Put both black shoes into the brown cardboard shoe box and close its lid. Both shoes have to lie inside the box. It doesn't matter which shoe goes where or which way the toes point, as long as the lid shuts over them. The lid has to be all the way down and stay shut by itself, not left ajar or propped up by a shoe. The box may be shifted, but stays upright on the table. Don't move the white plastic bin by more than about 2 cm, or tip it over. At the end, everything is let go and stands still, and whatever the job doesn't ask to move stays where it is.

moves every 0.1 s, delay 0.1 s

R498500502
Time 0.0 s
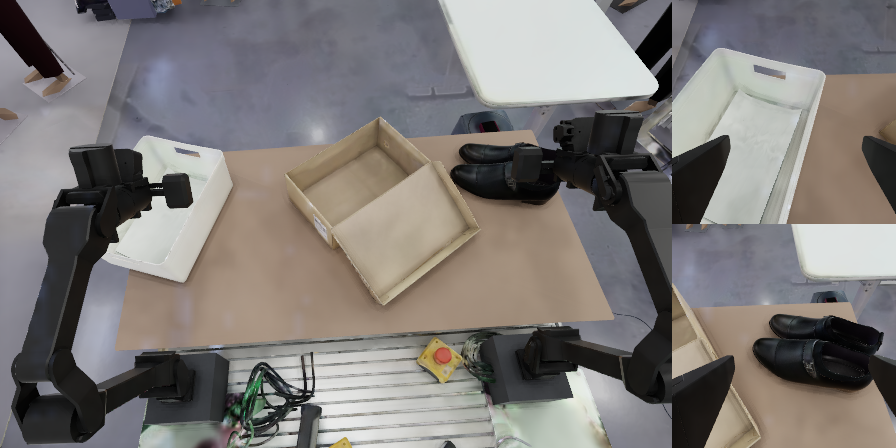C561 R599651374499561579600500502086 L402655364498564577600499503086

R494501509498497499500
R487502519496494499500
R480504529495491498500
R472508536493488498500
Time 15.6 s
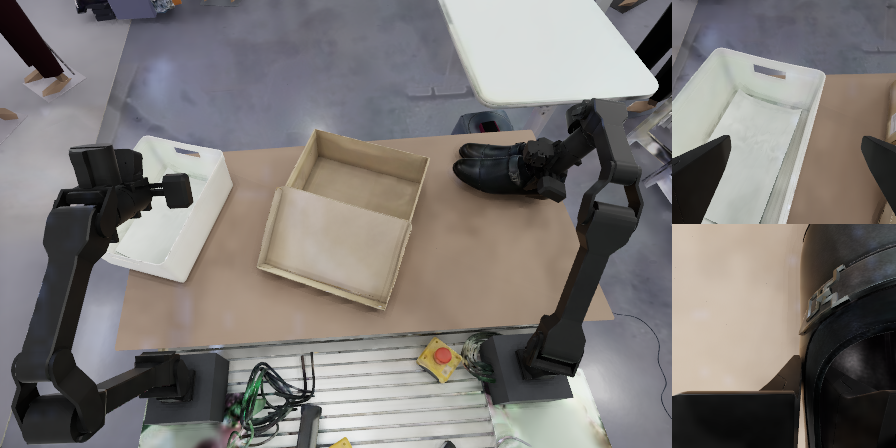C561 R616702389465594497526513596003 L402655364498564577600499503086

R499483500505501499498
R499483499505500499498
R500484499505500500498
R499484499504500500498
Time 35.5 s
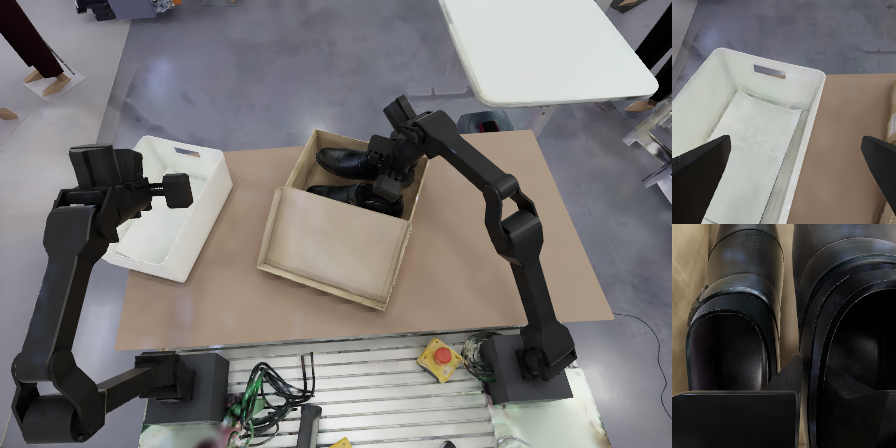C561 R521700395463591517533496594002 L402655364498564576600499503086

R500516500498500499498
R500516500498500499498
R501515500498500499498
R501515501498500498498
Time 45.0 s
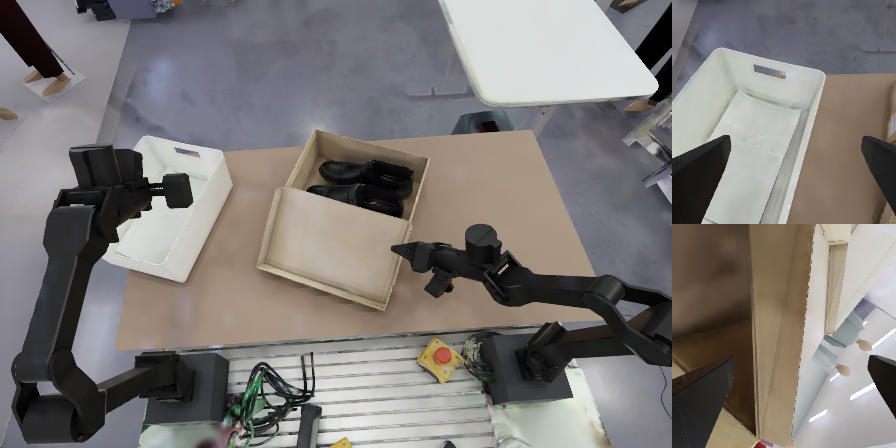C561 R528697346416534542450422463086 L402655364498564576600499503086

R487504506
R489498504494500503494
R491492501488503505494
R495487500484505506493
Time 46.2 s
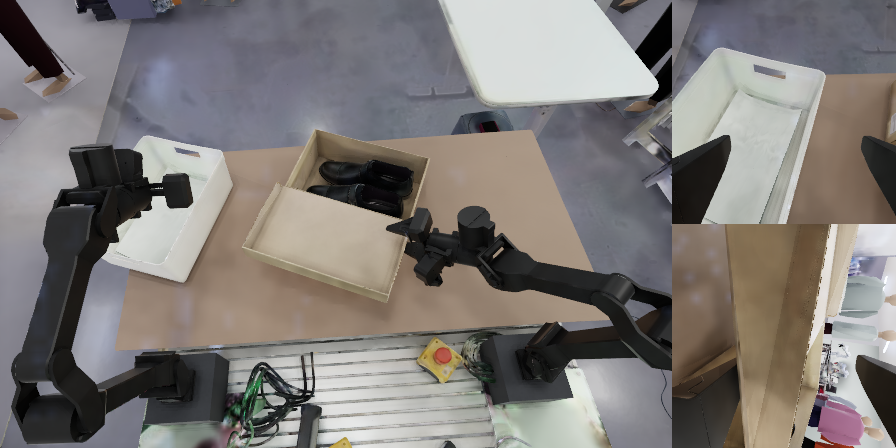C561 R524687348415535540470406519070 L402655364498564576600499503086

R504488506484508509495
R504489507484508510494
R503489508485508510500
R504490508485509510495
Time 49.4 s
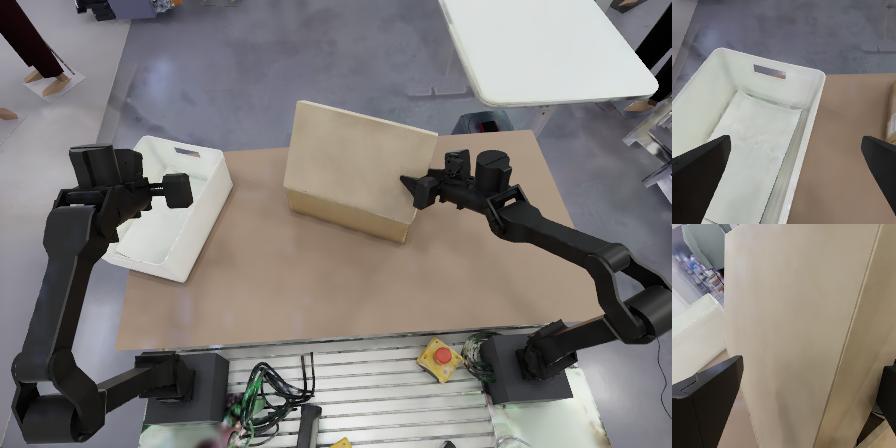C561 R536675382428530563568548555075 L402655364498564576600499503086

R504504514492506508500
R504504514492506508500
R504505513492506508500
R504505514493505508507
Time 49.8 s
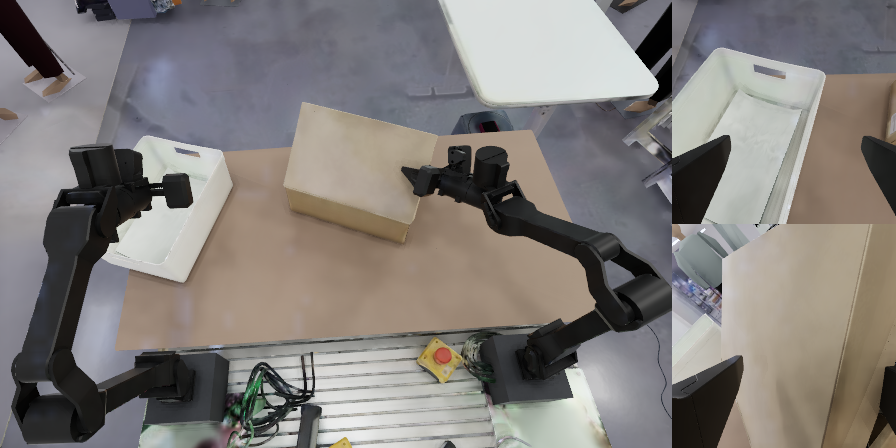C561 R537676387430530565566561543075 L402655364498564576600499503086

R505505514494505508507
R504505514494504507500
R505505514494504507500
R504504514494504507500
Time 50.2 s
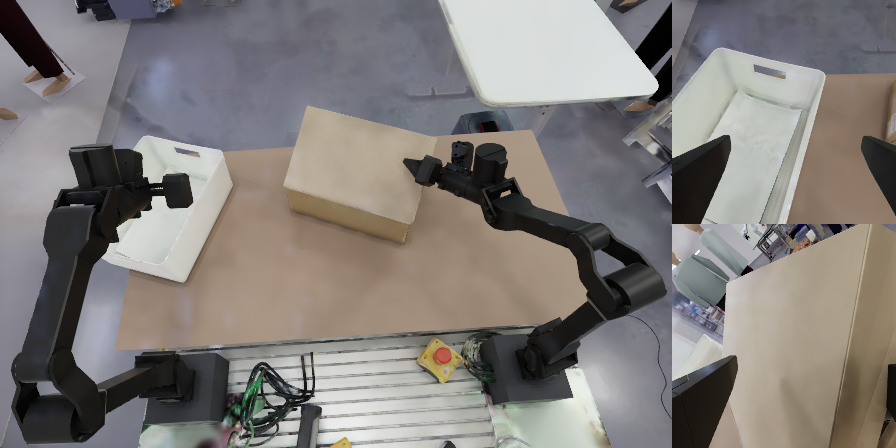C561 R539679392431528567562571533082 L402655364498564576600499503086

R504505513494505507500
R504505513494505507500
R508505510495505506500
R511505507495504505500
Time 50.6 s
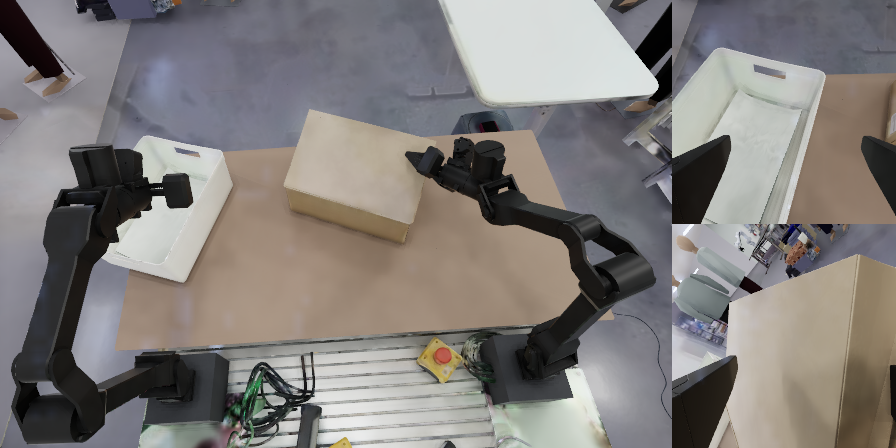C561 R541680397433527569556579523082 L402655364498564576600499503086

R513505501497504502500
R513505496499503500500
R512503494
R508501495
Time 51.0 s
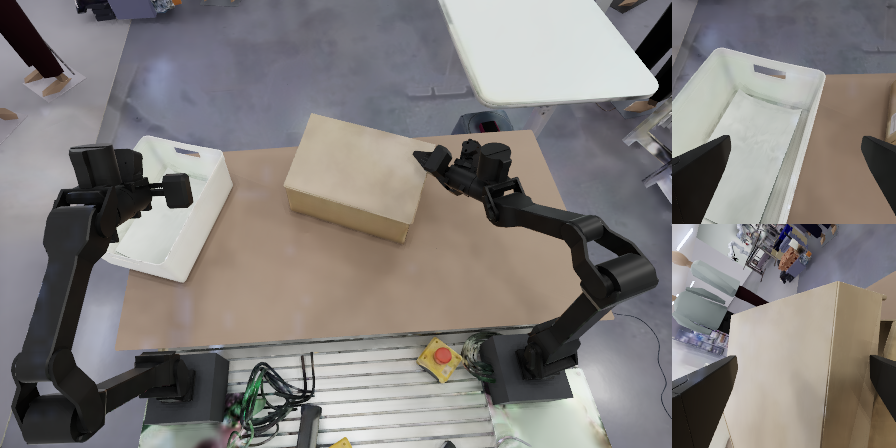C561 R546682396436528571556581519082 L402655364498564576600499503086

R508500496500502500500
R507498496
R507497496
R505498498
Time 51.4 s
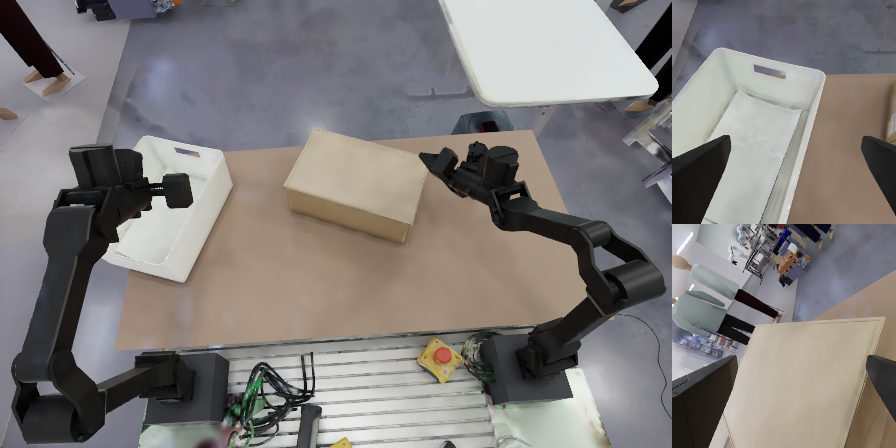C561 R549681395437528573556581518082 L402655364498564576600499503086

R506496497500502499500
R508491496
R510489495500502499500
R510490495500503499500
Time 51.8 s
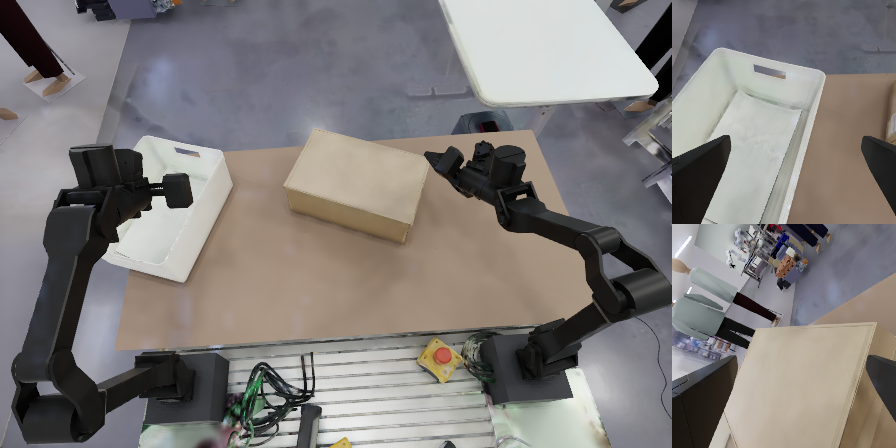C561 R552678393439528574557580517082 L402655364498564576600499503086

R509490495
R506494497
R503498499
R500501500
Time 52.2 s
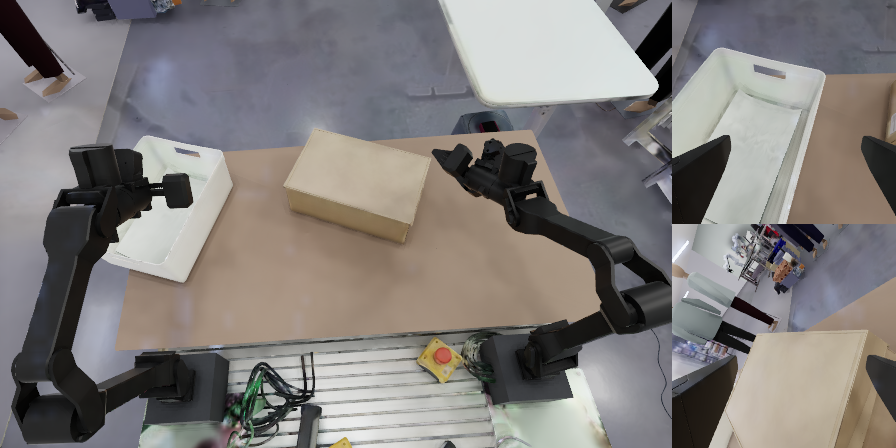C561 R554675392440528575558580516082 L402655364498564576600499503086

hold
hold
hold
hold
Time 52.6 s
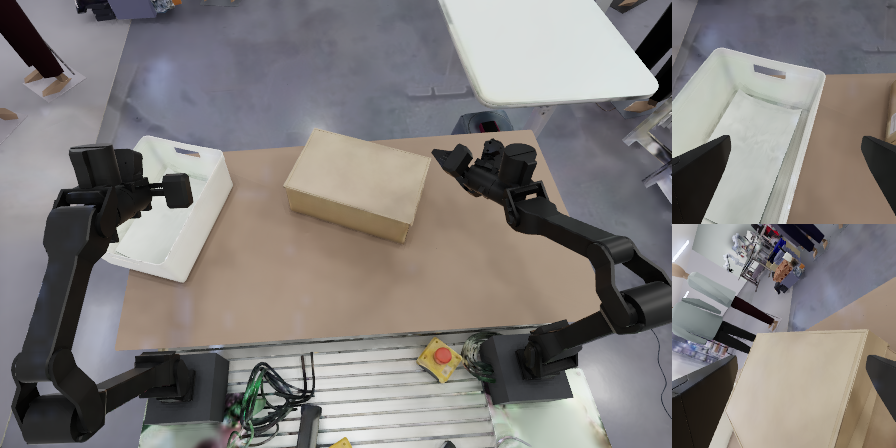C561 R554675392440528575558580516082 L402655364498564576600499503086

hold
hold
hold
hold
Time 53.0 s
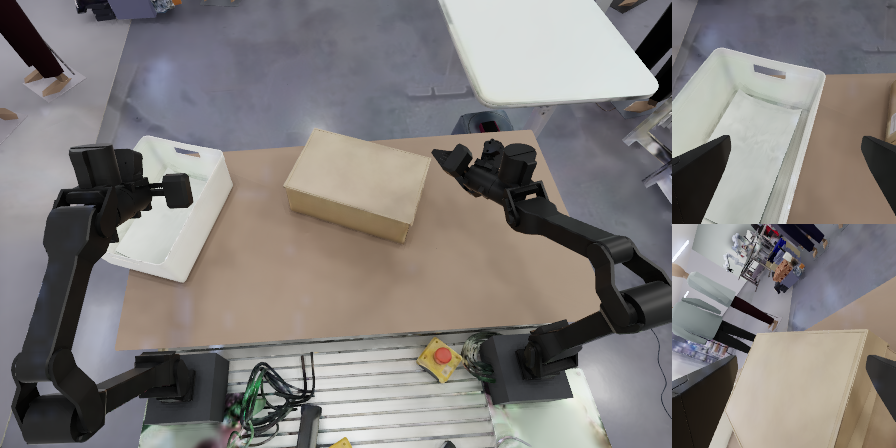C561 R554675392440528575558580516082 L402655364498564576600499503086

hold
hold
hold
hold
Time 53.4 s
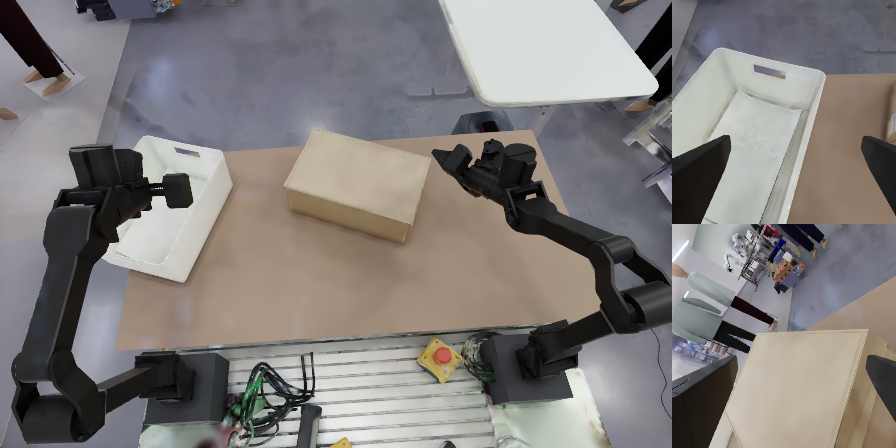C561 R554675392440528575558580516082 L402655364498564576600499503086

done
